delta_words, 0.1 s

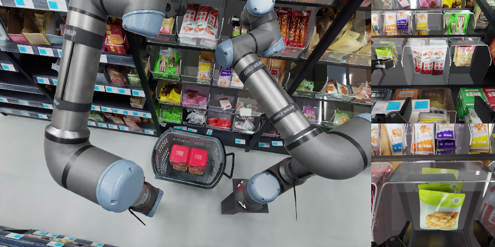R 251 600 797, 11 75 65, -99 0 17, 88. L -18 367 642, 12 72 69, -99 0 17, 88. Camera 1775, -1 88 47, 100 1 0

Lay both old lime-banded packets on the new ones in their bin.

R left 10 up 42 near 63 tipaway 0 L right 0 tipaway 0
